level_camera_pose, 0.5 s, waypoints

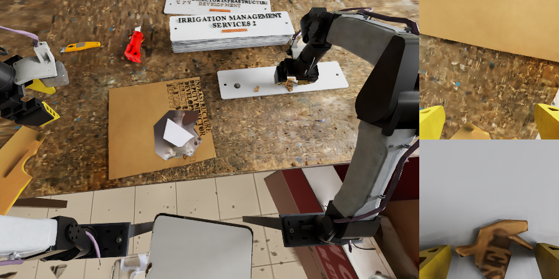R 301 543 440, 0 99 12, 100 0 2, 69. L -357 377 237, 21 98 8, 41 -1 -91, 74. Camera 564, 2 93 37, 100 -2 0
R575636360500599512600500502069 L411594309521598508541499409074

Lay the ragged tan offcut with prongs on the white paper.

R575637359499599511600500502056 L411593309522597509541499409074
